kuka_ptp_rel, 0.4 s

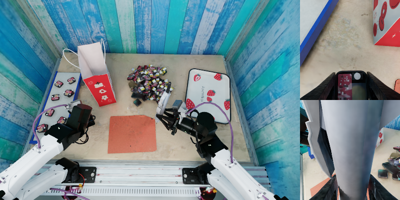R joints 26 47 20 19 -36 7, 224 -90 223, 48 87 -11, 85 -49 -19, 32. L joints -24 56 32 -32 -27 -40, 255 275 100, 64 21 -74, 39 -92 7, 37. Camera -45 -38 839, 47 -1 -88, 1 -100 2

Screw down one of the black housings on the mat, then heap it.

R: PTP_REL {A1 0.00, A2 0.00, A3 0.00, A4 0.00, A5 0.00, A6 -0.05}
R: GRIP(0.0)
L: PTP_REL {A1 -7.81, A2 -0.74, A3 -7.10, A4 13.04, A5 3.73, A6 8.38}
L: GRIP(34.9)
